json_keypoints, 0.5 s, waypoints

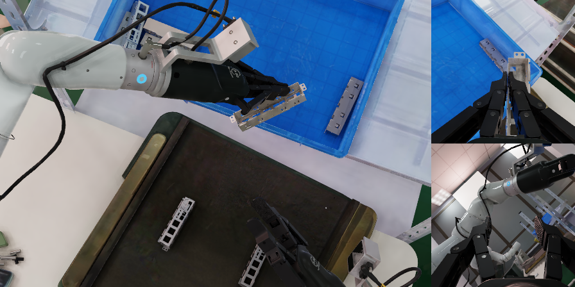R 439 -12 525, 32 82 47, 71 12 -69, 57. L 670 30 483, 49 -69 -53, -74 -65 16, 2. Camera 223 -41 1285, 36 16 -92, 40 -92 0
{"right": {"points": [400.2, -110.3, 467.8, 411.7, -16.5, 551.1, 466.1, -7.3, 498.0]}, "left": {"points": [610.7, 113.2, 546.7, 661.6, 23.1, 485.0, 678.1, 37.6, 481.6]}}

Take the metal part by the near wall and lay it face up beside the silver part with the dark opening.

{"right": {"points": [400.2, -110.1, 467.6, 411.6, -16.4, 551.1, 466.2, -7.0, 497.8]}, "left": {"points": [518.5, 148.5, 563.3, 549.5, 32.7, 552.2, 564.4, 39.5, 540.7]}}
